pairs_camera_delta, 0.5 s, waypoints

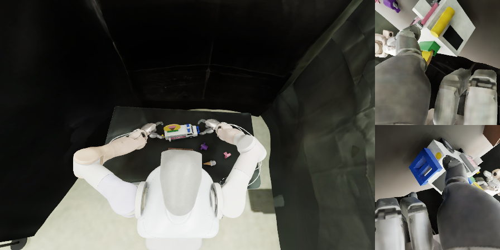R 108 32 1271, -60 41 69, 13 90 -42, 73, tips -57 -56 202, -55 -146 200, -22 -78 98, -3 -80 91, 16 -86 80. L -198 51 1205, 57 30 77, -14 -88 44, 93, tips -59 46 197, -59 156 196, -25 78 97, -3 80 94, 15 86 83. Camera 1219, 2 -44 -90

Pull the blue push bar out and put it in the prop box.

R: position x=+1 y=+0 z=+1 rotation rx=-0.1 ry=+0.1 rz=+0.2 grip=-1 thumb thumb_x=+0 thumb_y=+1 thumb_z=+0 index index_x=+0 index_y=-1 index_z=+0 | L: position x=+13 y=+8 z=+9 rotation rx=-0.1 ry=-0.6 rz=-1.4 grip=+3 thumb thumb_x=+0 thumb_y=+0 thumb_z=+0 index index_x=+0 index_y=-1 index_z=+0 ring ring_x=+0 ring_y=+0 ring_z=+0
